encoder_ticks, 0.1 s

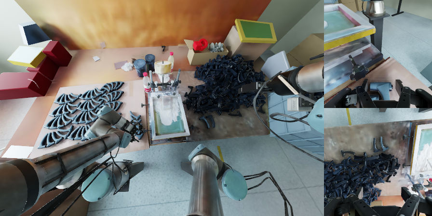R joints 45 -126 111 -95 -71 -42, 374 -368 411, 46 1 -89, -1 100 1, 88. L joints 71 -86 150 -144 -131 -75, 241 177 27, -33 -58 -74, -87 50 0, 66. Camera 109 30 747, 46 -1 -89, 0 -100 1
2564,616,3309,972,1238,1572,88,2856,1069,3749,410,554,1192,66

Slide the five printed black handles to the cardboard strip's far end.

2564,616,3309,972,1238,1572,88,2856,1069,3750,409,554,1191,64
